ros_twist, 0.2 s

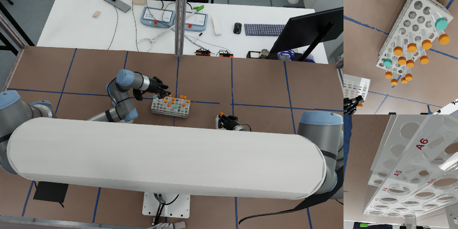R 447 -299 101, 74 39 -55, -46 89 2, 15. L 508 43 277, 26 -62 -74, 92 38 0, 36. Camera -151 -27 1394, 42 3 -91, 7 -100 0

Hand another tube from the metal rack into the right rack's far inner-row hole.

right_twist: {linear: {x: 0.000, y: 0.003, z: -0.007}, angular: {x: -0.04, y: 0.01, z: 0.00}}
right_gripper: {position: 0.000}
left_twist: {linear: {x: -0.003, y: 0.002, z: -0.008}, angular: {x: -0.28, y: -0.17, z: 0.36}}
left_gripper: {position: 0.036}
